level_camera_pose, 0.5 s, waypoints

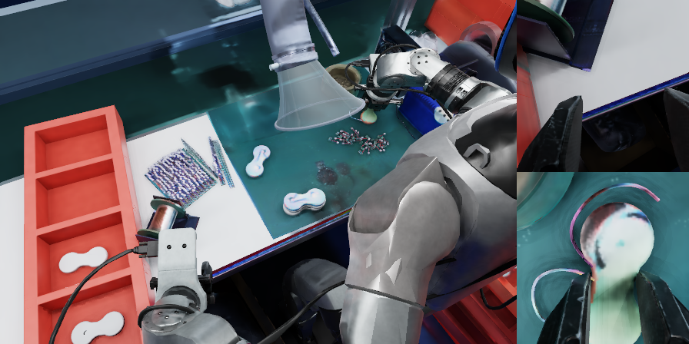R 264 630 581, 4 94 33, 100 -1 -10, 22. L -107 548 170, -7 75 66, 100 2 8, 40. Camera 642, 0 84 54, 100 0 0
R566657395504594533600499490022 L473637293493575566600502508040

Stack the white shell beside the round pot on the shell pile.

R566657395504594533600499491000 L456636283464582545576497565041
